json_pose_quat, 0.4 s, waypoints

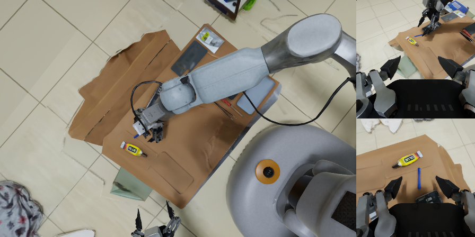R 593 139 41, 19 55 -81, 94 -35 -1, 84. L 417 306 162, 57 -45 -68, -61 -79 0, 92. Camera 476 66 966, 3 -5 -100, -83 -55 0
{"right": {"position": [0.593, 0.139, 0.041], "rotation": [0.178, -0.782, -0.543, -0.247], "gripper": 0.084}, "left": {"position": [0.417, 0.306, 0.162], "rotation": [0.130, 0.868, -0.297, 0.375], "gripper": 0.092}}

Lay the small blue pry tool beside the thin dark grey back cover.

{"right": {"position": [0.596, 0.137, 0.035], "rotation": [0.174, -0.784, -0.541, -0.250], "gripper": 0.044}, "left": {"rotation": [0.130, 0.868, -0.297, 0.376]}}
